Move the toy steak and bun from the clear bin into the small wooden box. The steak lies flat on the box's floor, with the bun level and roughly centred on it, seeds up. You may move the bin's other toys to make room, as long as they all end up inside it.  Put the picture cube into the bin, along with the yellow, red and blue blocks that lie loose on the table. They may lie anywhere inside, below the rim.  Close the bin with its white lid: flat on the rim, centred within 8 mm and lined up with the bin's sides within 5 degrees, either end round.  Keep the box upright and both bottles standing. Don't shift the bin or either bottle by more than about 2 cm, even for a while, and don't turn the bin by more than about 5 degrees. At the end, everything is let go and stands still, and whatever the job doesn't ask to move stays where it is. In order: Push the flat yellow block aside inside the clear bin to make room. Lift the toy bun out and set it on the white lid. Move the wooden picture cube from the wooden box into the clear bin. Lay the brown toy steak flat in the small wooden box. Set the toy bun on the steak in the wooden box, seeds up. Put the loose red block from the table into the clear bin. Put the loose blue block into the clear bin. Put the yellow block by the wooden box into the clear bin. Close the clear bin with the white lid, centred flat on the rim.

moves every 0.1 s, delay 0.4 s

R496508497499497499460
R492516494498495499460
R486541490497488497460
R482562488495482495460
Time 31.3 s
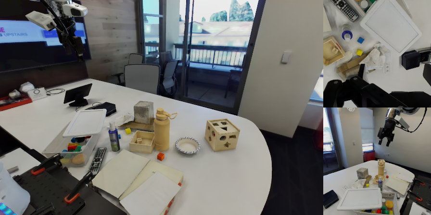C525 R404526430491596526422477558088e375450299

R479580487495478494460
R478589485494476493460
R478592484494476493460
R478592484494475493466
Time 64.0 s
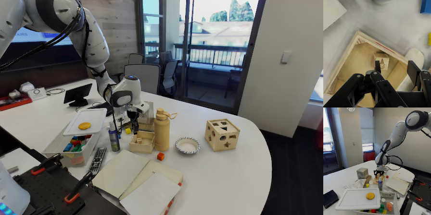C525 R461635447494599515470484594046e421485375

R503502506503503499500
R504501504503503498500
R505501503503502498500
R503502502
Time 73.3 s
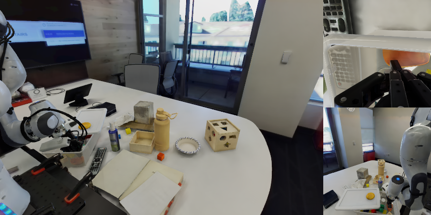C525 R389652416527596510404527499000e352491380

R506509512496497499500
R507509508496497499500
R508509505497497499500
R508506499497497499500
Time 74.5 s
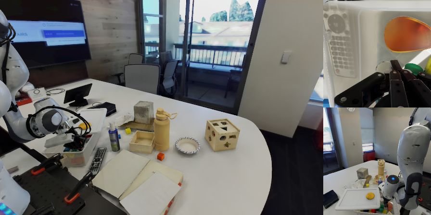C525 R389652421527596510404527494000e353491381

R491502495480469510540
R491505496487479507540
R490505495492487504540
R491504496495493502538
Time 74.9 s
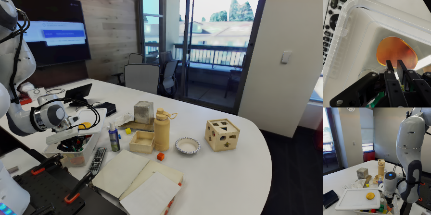C525 R386650414518598495411514456018e364483381

R493503497496496501529
R495503498497497501519
R496503498497497501510
R497503499
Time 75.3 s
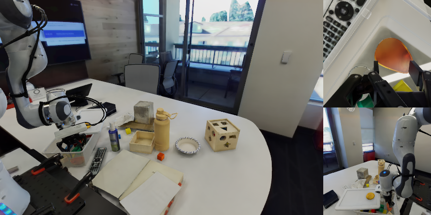C525 R385650414514598486421503439056e375481382

R499503499
R500502500
hold
hold
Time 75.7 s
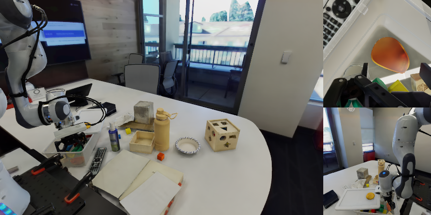C525 R383650413514598485423501437080e374481382

hold
hold
hold
R500500500505503501500
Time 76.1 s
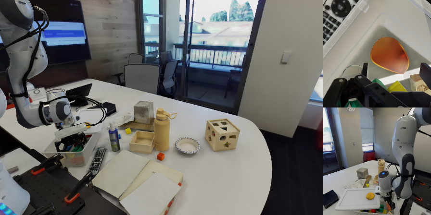C525 R383651413514598484423500436080e375482383

R501501500510506503500
R501504500512507504500
R502506497512508503500
R502508496508506502500
R500508497506505501500
R500509499504504501500
R500510500504504501500
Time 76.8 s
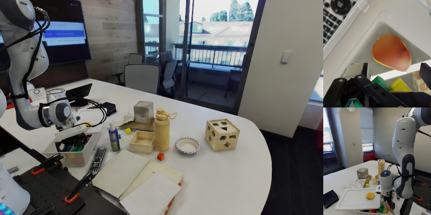C525 R384651414511599489422502438080e376483383

R500510501504504500500
R499511501504504500500
R499511502504503500500
R499510502503503500500
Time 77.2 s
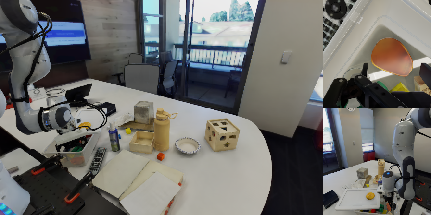C525 R384654413510599492421503439080e376485385

R499509501503503500500
R499507501503503500500
R499505502504503500500
R499503502504503500500
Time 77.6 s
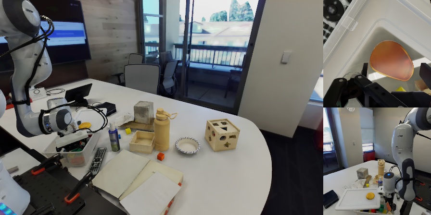C525 R384657412509599492420503440080e376487386

R499502502503504500500
R499502502503504500500
R499501502503503500500
R500501501503503500500
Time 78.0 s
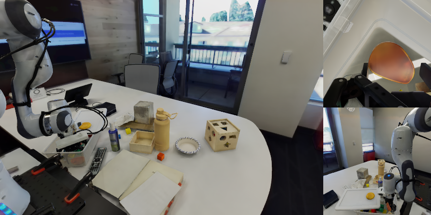C525 R384658412509599492421503439080e376489387

hold
hold
R501499498
R501498498
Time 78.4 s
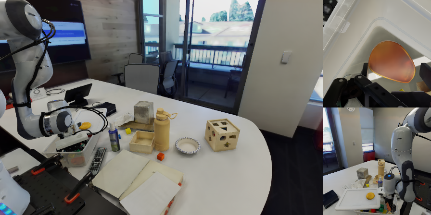C525 R384659412509599494419504441080e376490388

R501498498
R501498499
R501498499
R501498500
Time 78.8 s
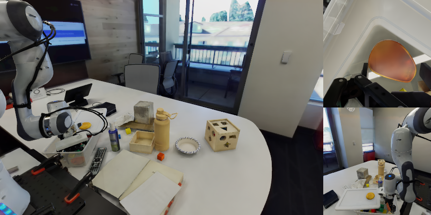C525 R384659413509600495418504442080e376490388

hold
hold
R500498500500500500467
R500498500500500500467
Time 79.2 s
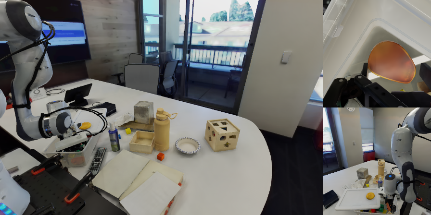C525 R384659412509599495419505442080e375490388

R500498500500500500471
R499499500500499500477
R498499500500499500477
R498499500500499500477
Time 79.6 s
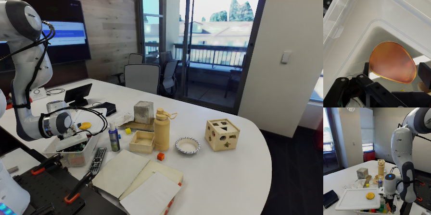C525 R384659412509599495418505442073e375490388

R498499500
hold
hold
hold
hold
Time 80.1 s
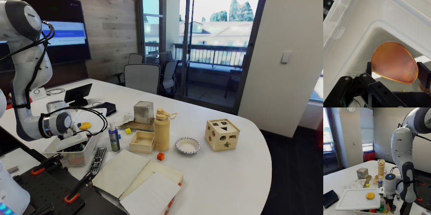C525 R384659412509599495419505442070e375490388

R500487498
R499475496
R501450500500502500490
R502429503499504500490
R511414508499508499490
R518405511499512499490
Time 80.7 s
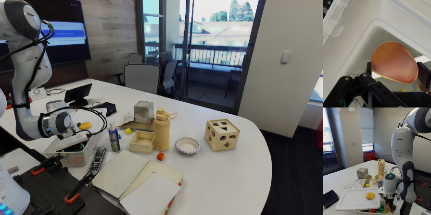C525 R384658412509599495419505442070e375488386

R533407517500518499490
R544413522500523499490
R555425526500527498490
R563435528501530498490
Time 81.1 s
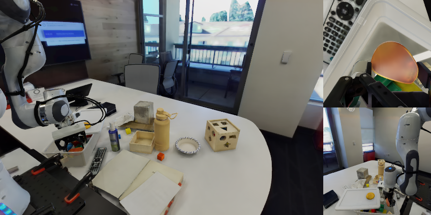C525 R386641416510599497417507445070e377475377

R570447532501533498490
R575457536501536497490
R581472538501540497490
R584484539502542496490
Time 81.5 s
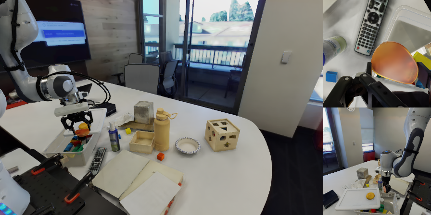C525 R398617423511599497407509465070e383459359

R587502539502545496490
R589518538501546495490
R589534537500546495490
R589546536500546495490
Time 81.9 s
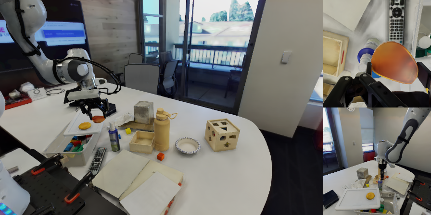C525 R420602432512599497401512502070e389457354

R582561534499540496490
R576573532499535496490
R561584524498525497490
R549592517498517498490
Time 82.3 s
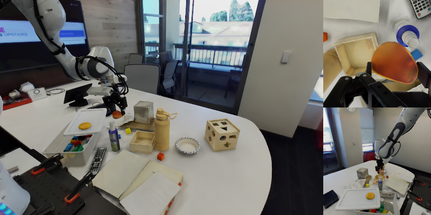C525 R444603440513599497413513547070e393463363

R532583510498509499490
R523572505499505500490
R514549506
R509530508
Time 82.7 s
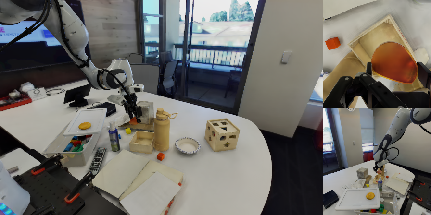C525 R464619445515599493434515574070e398478379

R506516510
R505511509
R504511507
R504511504
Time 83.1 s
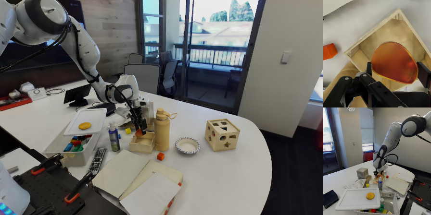C525 R470636444516598490438518577070e403491387

R503510501
R502507500
R500503500
hold
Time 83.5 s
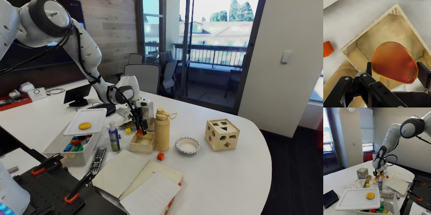C525 R471637446515598491439516577070e404493388

R498498500
R498497499
R498497499
R498497498
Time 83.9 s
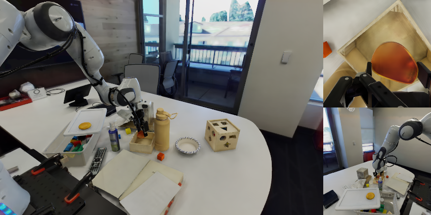C525 R472640447515598491439516577070e406496388

R498497498
R498497498
R498497498
R498497498
R501503500501504501490
R504508502501509501490
R506519501501508501490
R508529499500505501490
R509534499
R510535499
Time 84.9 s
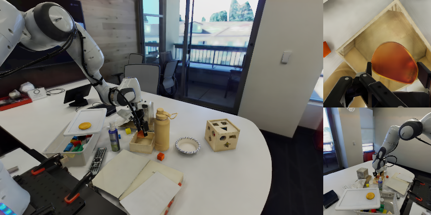C525 R471640447515599492440516579070e406496389

R509530501
R509525503
R507520503
R506517502
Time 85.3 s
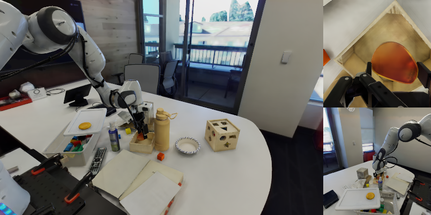C525 R472645446513599490445515582070e407499389

R506514503503500498490
R506511504503500498490
R506510504503500498490
R506509504
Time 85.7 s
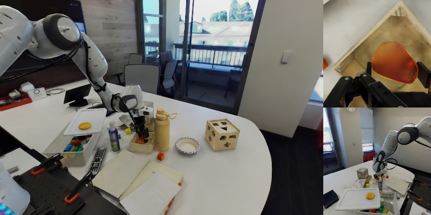C525 R472650444512599489445516582070e408503390

R506508504502500499514
R506508503502500499509
R505508503502500499509
R504506503
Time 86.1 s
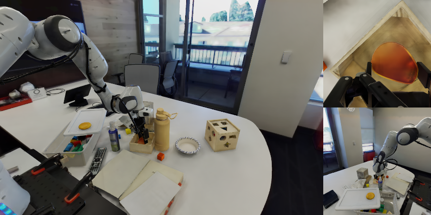C525 R472651444512599489445516582070e409504391

R502504502
R501501502
hold
hold
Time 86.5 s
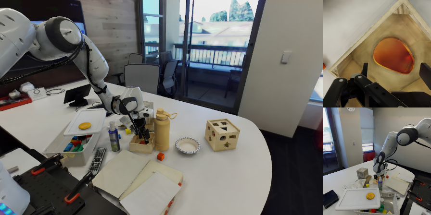C525 R473653445513599491445515583078e409505391

hold
hold
R499499498
R499499498
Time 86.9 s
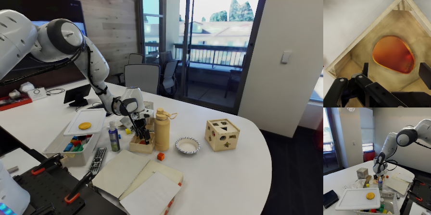C525 R474653445514599492445514583078e410506391

R499499498
R499499498
R499499498
R496487497
R493474497
R477453505500497501500
R460435511501495501500
R438428513502492502500
R422429511502491503500
R413435505501490503510
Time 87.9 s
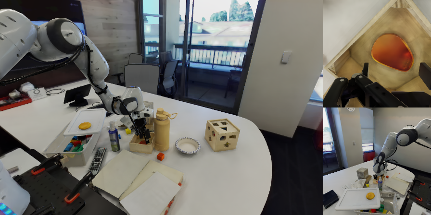C525 R474651447514599493445514583078e409504391

R412440501501490503510
R410448496501490502507
R410454494502491502500
R407465489502492501500
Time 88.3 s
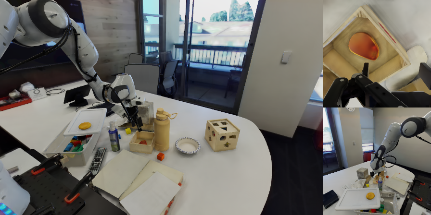C525 R459634456513599500440508579080e401491387

R406474486502493501500
R406486481502494500500
R407494479502495499500
R414500478502496499500
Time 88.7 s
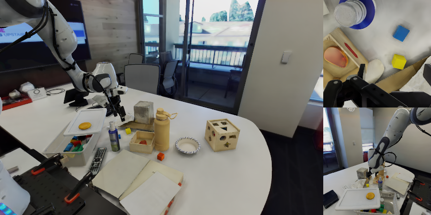C525 R432621461509599504432503573088e389478380

R419502478503497499500
R440502482502498499500
R458502486
R480499490
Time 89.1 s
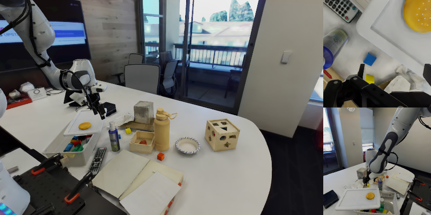C525 R402618458507600506428501569088e379472374

R495497494
R502496496
R503495497
R503495497
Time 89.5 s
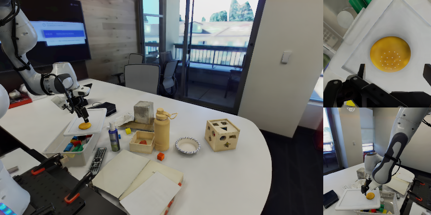C525 R382620454506600507426500568088e371471372

R503495497
R503495496
R502496496
R501497497
